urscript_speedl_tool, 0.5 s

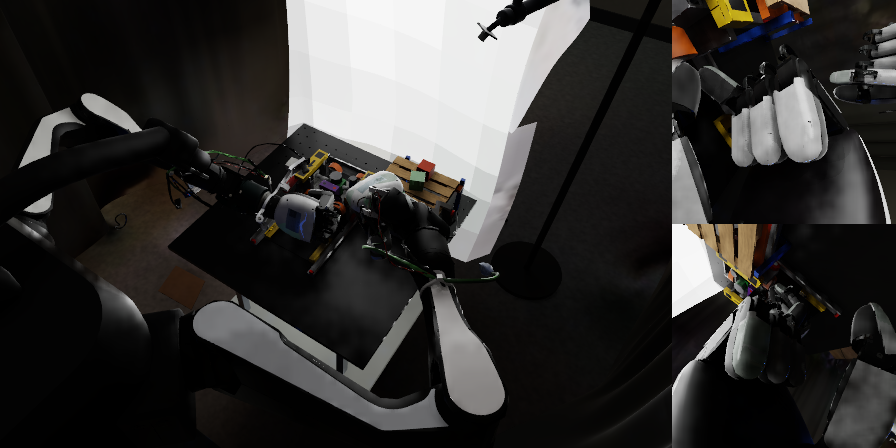R 69 766 605, -33 94 -9, 27 0 -96, 50, tips 35 108 72, 37 34 78, 23 74 6, 39 72 -7, 54 70 -19. L -5 867 749, 50 84 22, 65 -20 -73, 0, tips 36 -86 69, 35 -60 71, 19 -74 13, 34 -73 -1, 49 -73 -14. Camera 899, 0 77 64, 100 0 0

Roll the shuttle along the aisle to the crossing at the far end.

speedl(in_tool([0.000, 0.000, 0.000, 0.00, 0.00, 0.00]), a=5) # right
rq_move(104) # right
set_thumb([0.000, 0.000, 0.000]) # right
set_index([0.000, 0.000, 0.000]) # right
set_middle([0.000, 0.000, 0.000]) # right
set_ring([0.000, 0.000, 0.000]) # right
set_little([0.000, 0.000, 0.000]) # right
speedl(in_tool([0.023, -0.006, 0.011, 0.00, 0.00, 0.00]), a=5) # left
rq_move(255) # left
set_thumb([0.000, 0.000, 0.000]) # left
set_index([0.000, 0.000, 0.000]) # left
set_middle([0.000, 0.000, 0.000]) # left
set_ring([0.000, 0.000, 0.000]) # left
set_little([0.000, 0.000, 0.000]) # left
